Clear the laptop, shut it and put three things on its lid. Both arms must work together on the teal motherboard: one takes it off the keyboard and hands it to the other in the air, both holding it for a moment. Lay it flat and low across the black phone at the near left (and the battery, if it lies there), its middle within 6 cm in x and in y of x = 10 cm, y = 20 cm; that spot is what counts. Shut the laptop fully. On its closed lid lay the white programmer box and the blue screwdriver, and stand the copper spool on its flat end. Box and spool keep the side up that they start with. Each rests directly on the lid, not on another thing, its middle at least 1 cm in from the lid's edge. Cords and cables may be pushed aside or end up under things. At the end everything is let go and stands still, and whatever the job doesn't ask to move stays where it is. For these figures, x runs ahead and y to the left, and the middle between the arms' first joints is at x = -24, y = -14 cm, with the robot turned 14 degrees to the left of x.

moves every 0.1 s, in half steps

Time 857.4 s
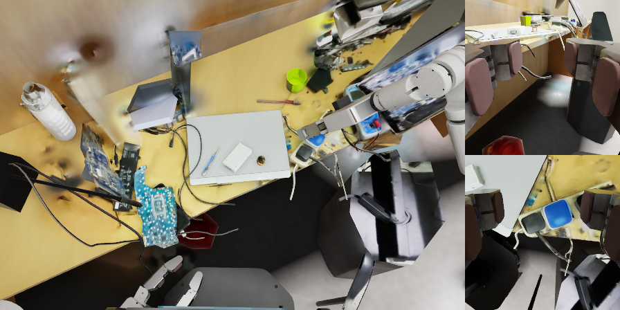C569 R563767377471593524586514550101e643710302 L470798279561508579579500439061e392721147

hold
hold
hold
hold
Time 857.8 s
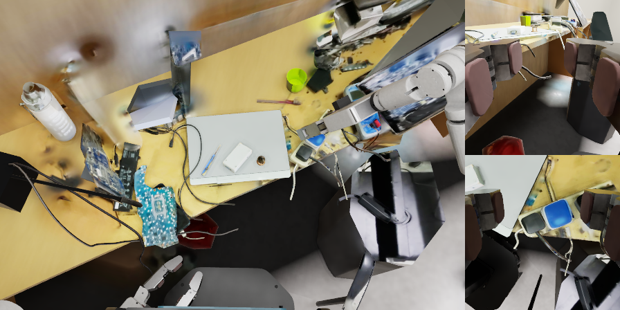C569 R563767377471593524586514550101e643710302 L470798279561508579579500439061e392721147

hold
hold
hold
hold
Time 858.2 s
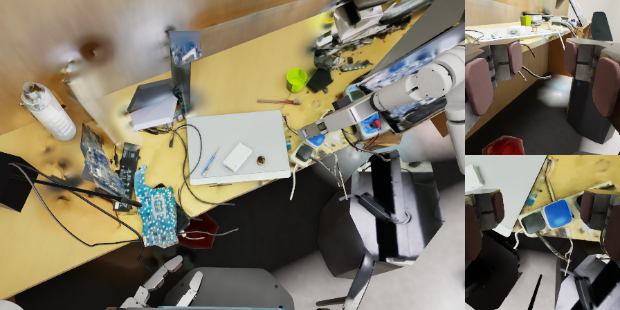C569 R563767377471593524586514550101e643710302 L470798279561508579579500439061e392721147

hold
hold
hold
hold
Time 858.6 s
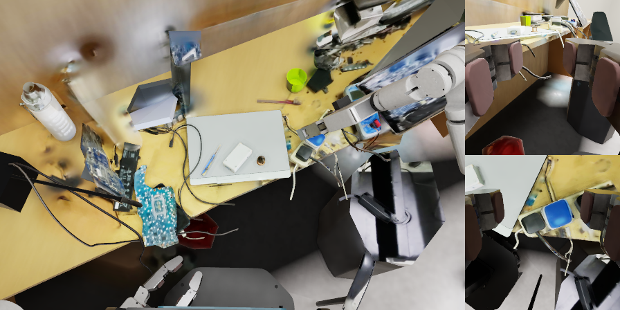C569 R563767377471593524586514550101e643710302 L470798279561508579579500439060e392721147

done
